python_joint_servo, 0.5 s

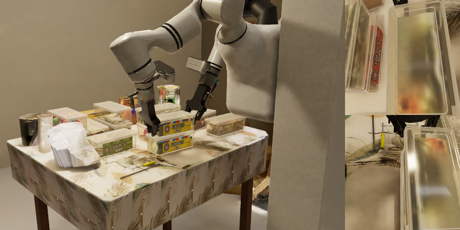R joints 48 105 -126 -109 -132 -82 174, 272 25 91, 16 40 -90, 98 -13 12, 30. L joints -13 -76 105 116 112 78 -121, 280 205 87, 20 -33 -92, -96 12 -25, 18. Camera -598 973 451, 69 -68 -26, -70 -71 0
right.servo_j([0.844, 1.836, -2.192, -1.896, -2.297, -1.439, 3.030])
right.gripper.move(0.030)
left.servo_j([-0.227, -1.334, 1.836, 2.019, 1.953, 1.358, -2.115])
left.gripper.move(0.018)

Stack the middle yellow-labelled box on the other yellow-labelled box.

right.servo_j([0.824, 1.853, -2.204, -1.886, -2.316, -1.396, 3.013])
left.servo_j([-0.224, -1.356, 1.847, 2.005, 1.950, 1.344, -2.096])
left.gripper.move(0.017)
